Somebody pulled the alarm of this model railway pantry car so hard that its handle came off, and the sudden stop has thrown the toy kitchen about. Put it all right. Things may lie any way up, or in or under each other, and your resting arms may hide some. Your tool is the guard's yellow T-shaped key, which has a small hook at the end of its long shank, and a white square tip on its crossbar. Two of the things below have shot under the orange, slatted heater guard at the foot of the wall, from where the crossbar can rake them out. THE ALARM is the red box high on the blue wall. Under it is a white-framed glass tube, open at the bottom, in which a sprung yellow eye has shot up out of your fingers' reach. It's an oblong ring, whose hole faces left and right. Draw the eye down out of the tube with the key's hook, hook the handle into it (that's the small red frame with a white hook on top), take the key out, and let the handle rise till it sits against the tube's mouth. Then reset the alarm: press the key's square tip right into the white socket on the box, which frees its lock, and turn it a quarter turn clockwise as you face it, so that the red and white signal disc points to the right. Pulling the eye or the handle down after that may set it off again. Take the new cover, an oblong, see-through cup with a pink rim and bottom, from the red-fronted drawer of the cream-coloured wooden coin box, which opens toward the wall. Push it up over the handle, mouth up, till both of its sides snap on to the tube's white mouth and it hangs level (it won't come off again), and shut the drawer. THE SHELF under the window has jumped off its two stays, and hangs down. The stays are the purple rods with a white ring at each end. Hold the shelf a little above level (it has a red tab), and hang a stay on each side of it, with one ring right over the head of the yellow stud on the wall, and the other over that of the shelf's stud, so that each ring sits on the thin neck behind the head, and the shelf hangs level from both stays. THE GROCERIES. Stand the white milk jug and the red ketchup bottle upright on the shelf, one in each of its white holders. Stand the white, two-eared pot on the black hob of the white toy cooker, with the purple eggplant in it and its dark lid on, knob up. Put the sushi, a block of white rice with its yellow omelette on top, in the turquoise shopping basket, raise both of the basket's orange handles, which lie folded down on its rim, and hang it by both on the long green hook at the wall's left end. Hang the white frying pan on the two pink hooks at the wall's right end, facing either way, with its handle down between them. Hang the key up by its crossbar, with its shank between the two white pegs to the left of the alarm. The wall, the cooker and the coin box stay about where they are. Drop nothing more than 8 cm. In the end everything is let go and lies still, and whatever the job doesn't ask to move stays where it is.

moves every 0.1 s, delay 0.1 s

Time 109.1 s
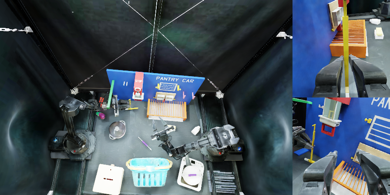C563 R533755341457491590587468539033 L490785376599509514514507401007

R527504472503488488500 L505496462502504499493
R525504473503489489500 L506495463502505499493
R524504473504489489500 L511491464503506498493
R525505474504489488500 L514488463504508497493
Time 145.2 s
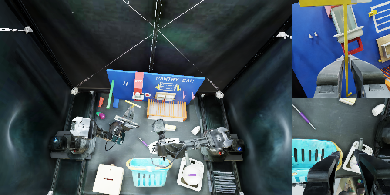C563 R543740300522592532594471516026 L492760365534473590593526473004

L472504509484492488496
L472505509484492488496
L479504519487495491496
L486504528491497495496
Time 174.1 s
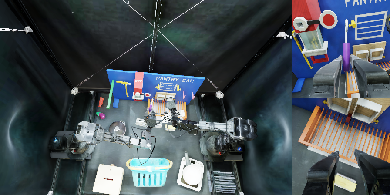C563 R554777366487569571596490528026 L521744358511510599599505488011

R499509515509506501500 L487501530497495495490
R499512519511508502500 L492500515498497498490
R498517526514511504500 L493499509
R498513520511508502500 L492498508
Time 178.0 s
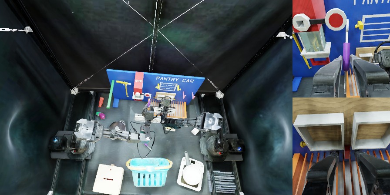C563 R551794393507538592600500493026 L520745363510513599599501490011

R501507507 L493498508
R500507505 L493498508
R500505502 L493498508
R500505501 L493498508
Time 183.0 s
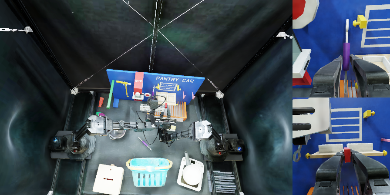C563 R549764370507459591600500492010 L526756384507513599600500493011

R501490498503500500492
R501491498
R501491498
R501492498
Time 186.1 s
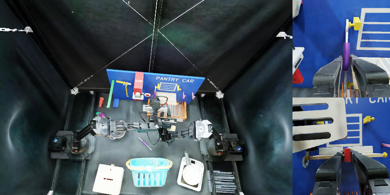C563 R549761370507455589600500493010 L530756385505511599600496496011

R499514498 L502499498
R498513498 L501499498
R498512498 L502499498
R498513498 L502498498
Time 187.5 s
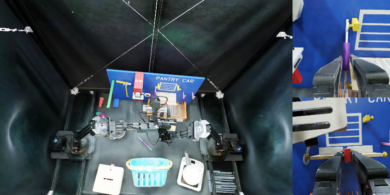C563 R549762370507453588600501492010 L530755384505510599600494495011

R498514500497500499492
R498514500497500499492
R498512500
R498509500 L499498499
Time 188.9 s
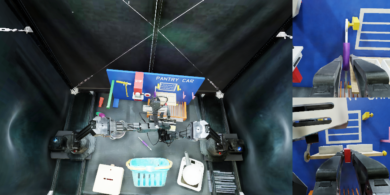C563 R549764370508454588600501492010 L530756384504510599600495497011

R498506501 L508499498
R498506501 L500500500500500500490
R498506501 L500500500
R498506501
R498506501
R498506501 L504500499500502500490
R498506501 L505500499
R498506501 L507499499499503500490
R498506501 L509500498499504500490
R498506501 L509499499499504500490
R498506501 L508499499499504500490
R498506501 L508499499499504500490
R498506501 L508499499499504499490
R498506501 L508499499499504499490
R498506501 L508499499499504499490
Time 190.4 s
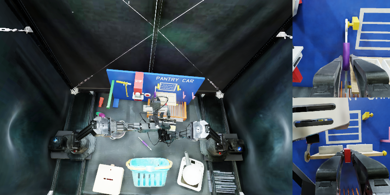C563 R549764370508454588600501492010 L530756384503510599600496497011

R498506501 L509499498499504500490
R498506501 L509500498499504500490
R498506501 L508499498499504499490
R498506501 L508499498499504500490
R498506501 L507500498500503500490
R499505501 L506500497
R499504501 L504499497
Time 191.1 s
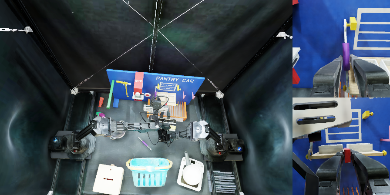C563 R549765370508455589600501491010 L531756384505510599600496495011

R499504501 L504499497
R499501501 L504499498
R499499501 L504498498
R499497501 L504498498
R499495501 L505499498
R499493500 L504499498
R500491501 L502498498
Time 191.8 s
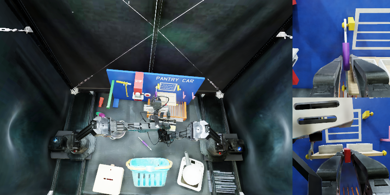C563 R549765370508455589600501491010 L532756384506510599600496494011

R500492501 L502499498
R500493500 L502500498
R500493500 L501500498
R499493500 L501500498
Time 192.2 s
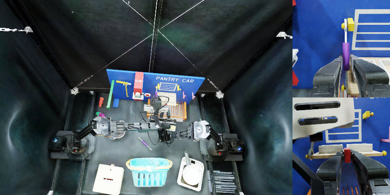C563 R549764370508456589600500491010 L532755384506510599600496494011

R499493500 L501500498
R499493500 L501500498
R500493500
R499494500
R499494500
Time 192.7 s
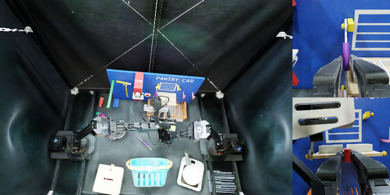C563 R549764370507456590600499492010 L532755384506510599600496494011

R499495500
R499495500
R499497500
R499498500
R499499500
R499500499
R499502499 L501501499499500500514
R499505500 L501501499499500500513
R499506500 L499501500499500500510
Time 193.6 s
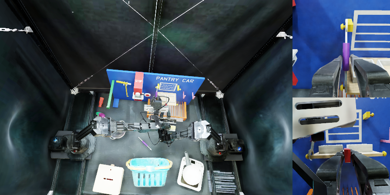C563 R549764370507456590600499492010 L533755383507510599600495493017

R499508499 L496502504
R499507499 L495503505
R499506500 L496503505
R499505500500500500518 L496502505
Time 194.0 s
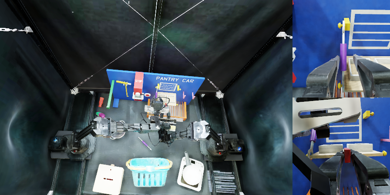C563 R549765370507455589600500492010 L534755382508511599600495492023

R500504500500500500518 L496502505
R500503500500500500513 L496502504
R500503500 L497501503
R501502500 L498500503
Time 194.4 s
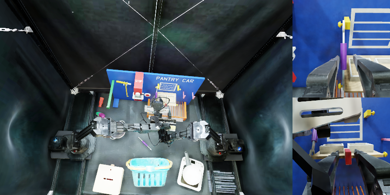C563 R549765370506456589600499493026 L534755382508511599600495492023

L498499503
L499499502
R500504493 L499498496
R499507487 L499498490
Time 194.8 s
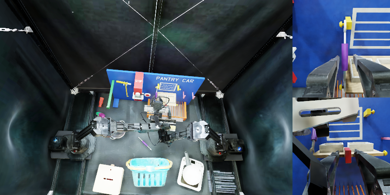C563 R549766369507456589600500492026 L533756383507511599600495493023

R498508484 L499497487
R499504489 L500496488
R500504492 L501496488
R500504493 L500497490
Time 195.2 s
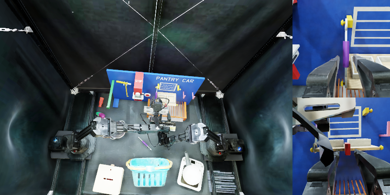C563 R549768365507456589600500493026 L532756381507511599600496494023

R499504492 L500497490
R499504492 L500496489
R499503492 L501496489
R500503493 L501496489
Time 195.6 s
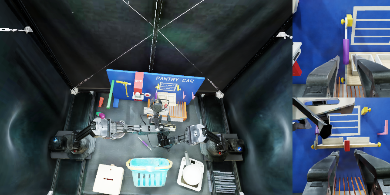C563 R548770362507456589600500492026 L532755379507511599600496494023

R500503495 L501497491
R500502497 L501496493
L501498495
L500498495
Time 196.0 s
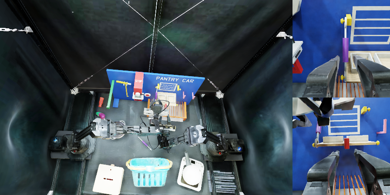C563 R548770361507456589600500492026 L532755378507511599600496494023

L501497495
L501497496
L501498498
hold
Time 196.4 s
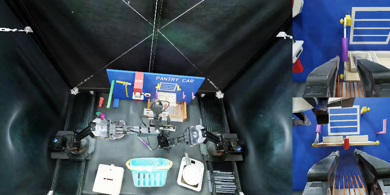C563 R548770361507455589600500492026 L532755377507511599600496493023

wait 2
R502503491497499499500 L493493492
R504506483493498498500 L485486484
R499503486489496496500 L477485476501502500500
R495496494486495496500 L472488473502503500500
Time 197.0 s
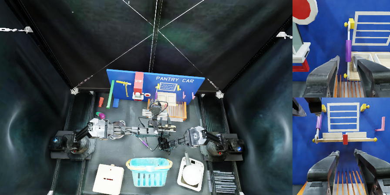C563 R548773356503461592600497495026 L528751372508511599600495493023

R495493501487496496500 L473492476502503501500
R495493503487496495500 L472493478502503501500
R494493502486496495500 L470494478503503501500
R493493501486496495500 L471494477503503501500
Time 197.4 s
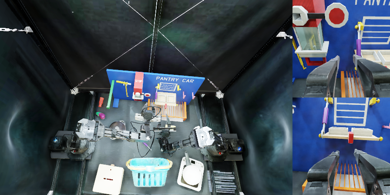C563 R546772357498475597600491500026 L519747365511509599599494490023

R493494500486496496500 L471495476503504502500
R493495500486495496500 L470496475503504502500
R493495499487495496500 L471497477502503502500
R493496499487496495500 L471497477502503502500
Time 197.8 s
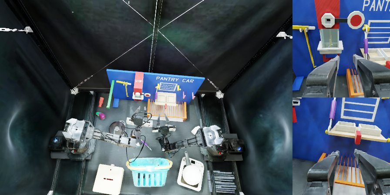C563 R543770357492492599599486507026 L508743356515506599599493485023

R493496498486496495500 L470497476503503502500
R492496498486496496500 L471497477503503502500
R490495496486495497500 L471498476502503502500
R490495496486495498500 L470499476502503503500
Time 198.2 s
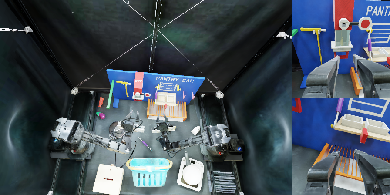C563 R540771356487512598597479515026 L496738347520503598598492480023

R490496495487496498500 L472499476503503503500
R488497493485495497500 L483503485502502503500
R486499491482494496500 L494506493502500503500
R485500489480494496500 L500508500501499503500
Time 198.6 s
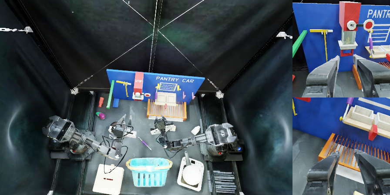C563 R536772352483531593594476525026 L489736340523502597597492477023

R485502488479494496500 L501508500501499504500
R485504486479494496500 L502509500501500504500
R485505485480495496500 L502508500501500503500
R485507483480495496500 L502507500501500503500
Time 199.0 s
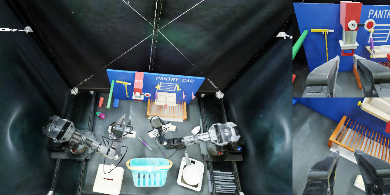C563 R532776347480552583590475537026 L488736341523502597597493477023

R485508481479495496500 L502505500
R484511479479495496500 L502503500
R484514477479495495500 L501502500
R483518475480494495500
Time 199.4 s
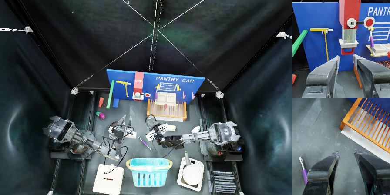C563 R528781337481575563584479550026 L489738340523501597597495477023

R484521474480494495500
R483522473480495495500
R483523472479495495500
R487514483486497497500
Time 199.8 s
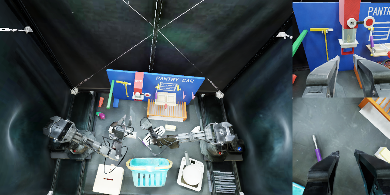C563 R524789328484588544579484559026 L489738340523501597597495477023

R488512484488498498500
R488512483488497498500
R488513483488497498500
R490507491492498499500
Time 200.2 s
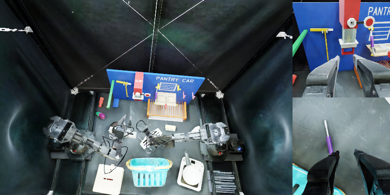C563 R521795319488596527575491565026 L489738340523501597597495477023

R491505494493499499500
R492505494493499500500
R492505494494499500500
R492503495495499500500
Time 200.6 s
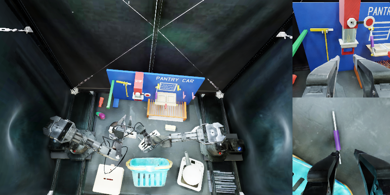C563 R520798315491598519574494567026 L489738340523501597597495477023

R492502496495499500500
R493502497496499501500
R493502498496499501500
R492501498496499501500
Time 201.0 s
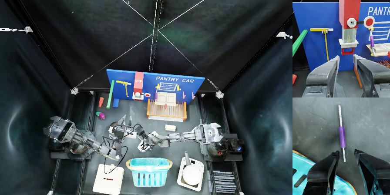C563 R519800313493599515573495568026 L489738340523501597597495477023

R492500500497499501500
R494498502
R495497504
R495496505
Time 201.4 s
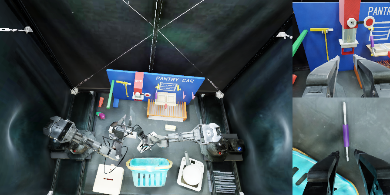C563 R518801311494599512572497569026 L489738340523501597597495477023

R495496505
R495496504
R496497504
R497497502
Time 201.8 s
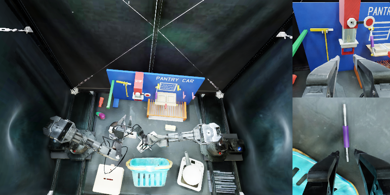C563 R518801312493599512572497569026 L489738340523501597597495477023

R498498501
hold
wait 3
R499510502500498500500
R498518504500496501500
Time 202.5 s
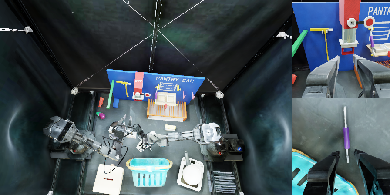C563 R517801312492599511572498569026 L489738340523501597597495477023

R499521506500496501500
R503519505
R504517503
R504517502
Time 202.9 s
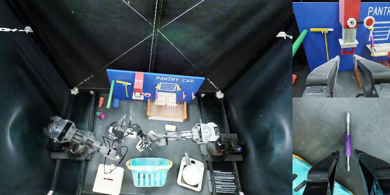C563 R515806314488599511569500572026 L489738340523501597597495477023

R504516501
R504515501
R504513501
R504513501
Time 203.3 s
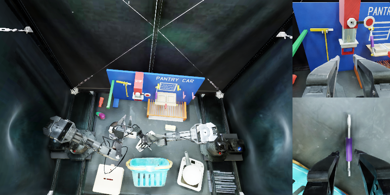C563 R514809314488599511569500572026 L489738340523501597597495477023

R504513501
R505511502
R505507501
R506506501
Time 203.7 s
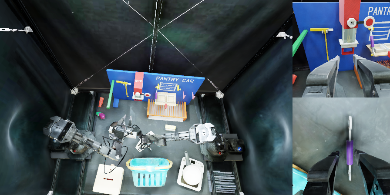C563 R514811314488599511569500572026 L489738340523501597597495477023

R506506500
R506506500
R505505500501499498475
R504504500501499498475
R503502499500500499488
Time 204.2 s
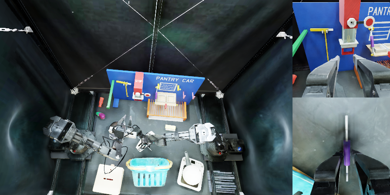C563 R515812315489599511569499572010 L489738340523501597597495477023

R502502499500500499491
R502502499500500499491
R502502499500500499491
R502501499
R502501499
R502501499
R502501499
R502501499
R502501499
R502501499
R502501499
R502501499
R503487500
R504472501501501500491
R504458502
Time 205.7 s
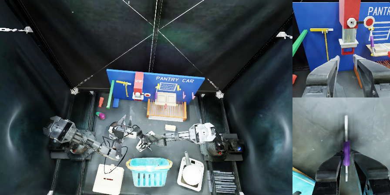C563 R516812315491599512569498572010 L489738340523501597597495477023

R507454509505504504491
R513456517508507506491
R517462520510508507491
R520466521510509506491 L511509506502502500493
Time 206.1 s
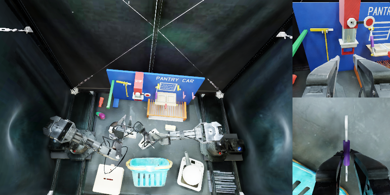C563 R522799320491598520574493567010 L489738340523501597597495477023

R521468522511509506491 L521517512503505500493
R522470522511509506491 L527522517503506499500
R523470523511509506491 L528523519504506499492
R524471523511509506491 L529524518504506500492
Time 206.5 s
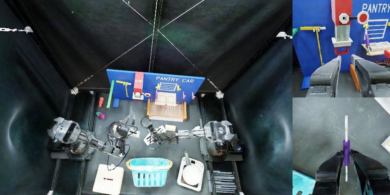C563 R530791327489594533582490557010 L497744345529498596596495471014

R524471523511509506491 L529523517504506500500
R524471524511509506491 L529523517504507499500
R524472525511510505491 L530522518504507499500
R524472525511510505491 L530521518504506499500
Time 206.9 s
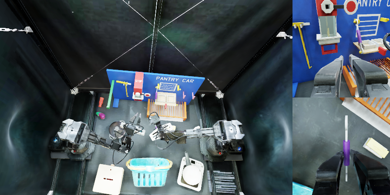C563 R538782335488588546588488546010 L507754351537493593593497463009

R525473525512510505491 L530520518503506499491
R525473525512510505491 L531519517503507498490
R525474524511510505491 L531518517504507497500
R525474525511510505491 L531518517504506497500
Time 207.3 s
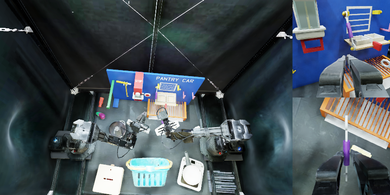C563 R546775342489581557593488535010 L516762356543489590590499457000

R526473526512510505491 L531518517504506498500
R525474525512510504491 L530517517503506498500
R525474524512510504491 L530517518503507497500
R526474525512510505491 L531517518504507497500
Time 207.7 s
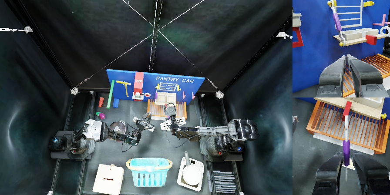C563 R555766351493571570597489521010 L528771363551485585586501449000

R526475525511510505491 L530516518504506497500
R526474525512510504491 L520506512502504497500
R526475525512510504491 L510498505501502497500
R524476523511509504491 L504493501
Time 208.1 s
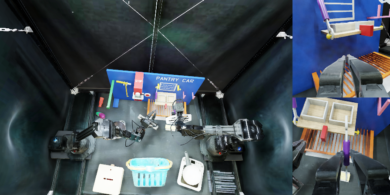C563 R564758359498561579599492508010 L535777367555482581583503444000

R517483516508507503491 L502492500
R514486514507506502491 L501491501499500497500
R512487512506505502491 L501491501
R512487512506505502491 L501491501
